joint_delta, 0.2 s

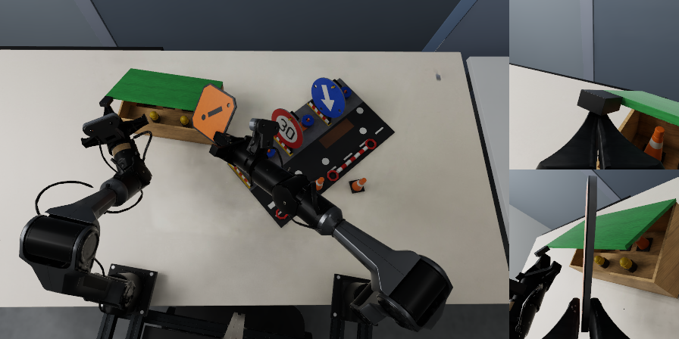R joints 50 93 -63 28 2 24, 346 66 252, 62 70 -35, 26 -60 -75, 5. L joints -4 102 -39 -46 -53 24, 437 363 179, 88 44 -18, 44 -90 0, 0. Camera 43 -14 970, 30 0 -95, 4 -100 1

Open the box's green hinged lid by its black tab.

R481456546542547361495 L513493440523522531500
